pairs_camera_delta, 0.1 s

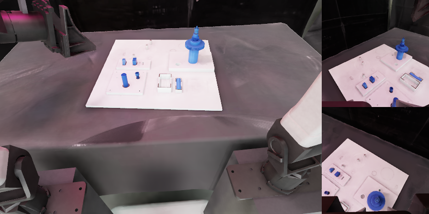R 112 -288 483, -33 5 94, 85 -42 32, 37. L -197 -164 484, 70 -31 65, 70 50 -51, 73. Camera 393, -3 -68 -73

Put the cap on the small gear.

R: position x=+19 y=+42 z=-37 rotation rx=-0.1 ry=+3.0 rz=+4.5 grip=-1 | L: position x=+0 y=+0 z=+0 rotation rx=+0.1 ry=+0.0 rz=+0.1 grip=+1
